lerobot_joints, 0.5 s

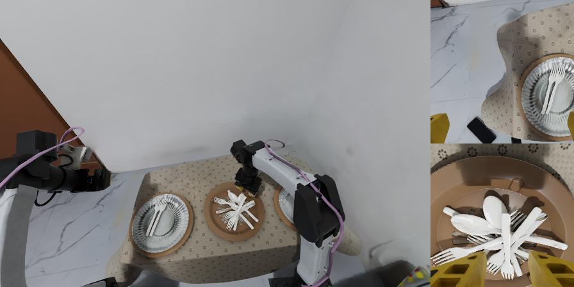R joints 24 111 92 -72 0 60, 329 -164 102, -2 0 -100, -60 -80 1, 33. L joints 13 78 98 -83 5 10, 279 360 303, 47 2 -88, 2 -100 -1, 94. Camera -47 -26 795, 69 -2 -73, -5 -100 -2
{"right_j1.pos": 23.7, "right_j2.pos": 110.6, "right_j3.pos": 92.0, "right_j4.pos": -72.5, "right_j5.pos": -0.1, "right_j6.pos": 60.3, "right_grip.pos": 35, "left_j1.pos": 12.9, "left_j2.pos": 77.8, "left_j3.pos": 98.0, "left_j4.pos": -82.8, "left_j5.pos": 5.0, "left_j6.pos": 10.5, "left_grip.pos": 100}

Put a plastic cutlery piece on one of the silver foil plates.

{"right_j1.pos": 24.8, "right_j2.pos": 109.9, "right_j3.pos": 85.1, "right_j4.pos": -65.5, "right_j5.pos": -0.2, "right_j6.pos": 60.9, "right_grip.pos": 29, "left_j1.pos": 12.9, "left_j2.pos": 77.8, "left_j3.pos": 98.0, "left_j4.pos": -82.8, "left_j5.pos": 5.0, "left_j6.pos": 10.5, "left_grip.pos": 100}
